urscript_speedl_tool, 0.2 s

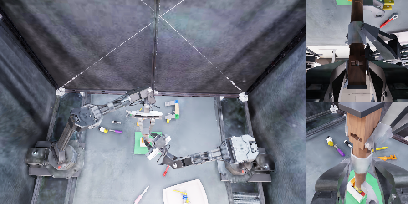R -6 1098 320, -67 26 69, 72 -2 70, 30. L -7 1046 321, -2 69 -72, 100 1 -2, 24. Camera 1256, 2 90 42, 100 -3 0

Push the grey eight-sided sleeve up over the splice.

speedl(in_tool([0.012, -0.003, -0.001, 0.01, 0.01, 0.06]), a=5) # right
rq_move(62) # right
speedl(in_tool([0.003, 0.002, 0.000, -0.04, 0.01, 0.01]), a=5) # left
rq_move(88) # left
